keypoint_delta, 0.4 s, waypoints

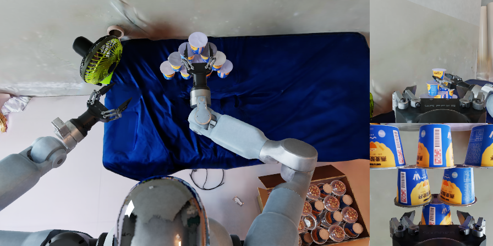R 54 950 748, -4 -21 98, -100 0 -4, 82. L -202 891 510, 68 3 73, 73 0 -68, 81. Camera 1159, 0 91 41, 100 0 0

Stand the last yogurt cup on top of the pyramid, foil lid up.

R503516424496500501505500501 L500500500503500497496500503
